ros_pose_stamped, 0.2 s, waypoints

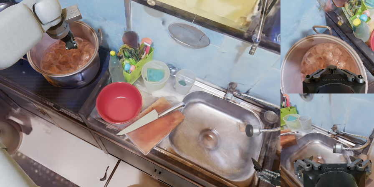R 294 -341 186, 77 22 -60, 27 -96 0, 102. L 633 401 237, 29 -2 -96, -83 -51 -25, 0. Camera 81 74 1007, 44 5 -90, 12 -99 0
right_pose: {position: {x: 0.2937, y: -0.3413, z: 0.1861}, orientation: {x: -0.885, y: -0.123, z: -0.445, w: 0.061}}
right_gripper: {position: 0.1018}
left_pose: {position: {x: 0.6325, y: 0.4014, z: 0.2369}, orientation: {x: -0.857, y: 0.493, z: -0.133, w: 0.067}}
left_gripper: {position: 0.0000}

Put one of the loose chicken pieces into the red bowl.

left_pose: {position: {x: 0.6413, y: 0.4125, z: 0.2169}, orientation: {x: -0.860, y: 0.489, z: -0.129, w: 0.067}}
left_gripper: {position: 0.0409}
